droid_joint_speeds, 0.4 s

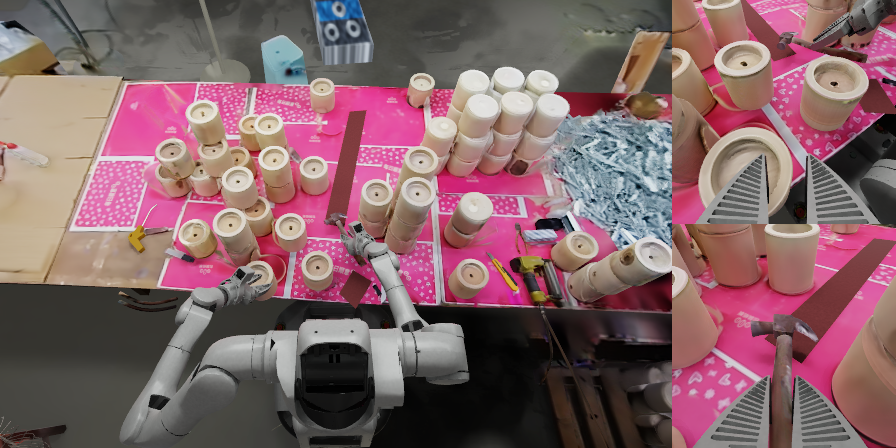R joints -67 -5 -16 -88 -5 -45 15, 588 -58 79, 61 31 -73, 45 -89 0, 25. L joints 114 42 -17 -131 -16 44 -34, 358 253 168, 48 -39 -78, -64 -77 0, 43. Camera -133 3 1525, 47 -1 -88, -2 -100 0

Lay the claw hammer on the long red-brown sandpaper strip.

[0.32, 0.34, 0.06, 0.63, 0.00, 0.19, -0.34, 1.00, 0.00, 0.00, 0.00, 0.00, 0.00, 0.00, 0.00, 0.63]
